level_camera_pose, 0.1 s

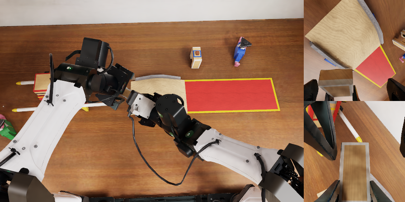R -45 642 259, -65 43 63, 47 -42 77, 31. L -76 620 284, 44 86 27, 46 -48 75, 74. Camera 793, 0 93 36, 100 0 0
R489660315435543563547458577031 L481655321544586527546452575074

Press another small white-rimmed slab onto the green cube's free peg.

R489660315436543564548458577000 L480659319542588524547457577075
